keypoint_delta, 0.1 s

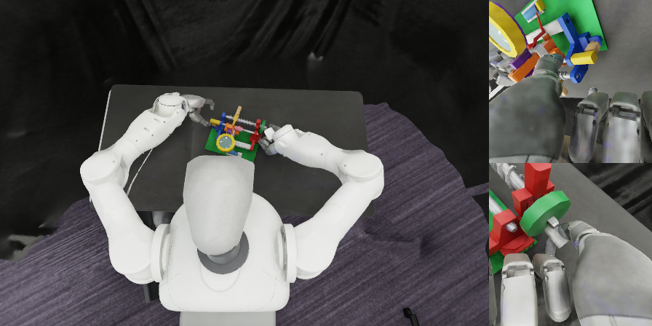R 118 1187 523, -42 37 83, 15 -87 47, 14, tips -35 -88 193, -34 -109 193, -17 -77 100, 3 -78 93, 23 -84 83. L -137 1128 553, 34 93 -15, 9 13 99, 65, tips -52 59 201, -52 136 201, -20 75 101, 1 77 96, 18 80 85. Camera 1240, 1 95 30, 100 -1 0

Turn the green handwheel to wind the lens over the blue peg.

R498498494502491505498516492 L500500500500501504499500495t500501500i500500500r500500500l500500500
